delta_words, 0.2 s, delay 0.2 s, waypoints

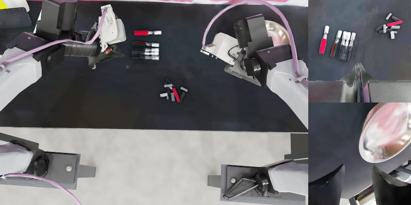R 286 784 288, 17 91 38, 40 -42 81, 43. L -85 727 305, 84 52 16, 18 1 -98, 0. Camera 855, 0 97 23, 100 0 0

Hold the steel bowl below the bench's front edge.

R down 2 away 2 ccw 2 tipright 2 close 1 L right 9 up 1 near 5 tipaway 1 cw 4 tipright 2
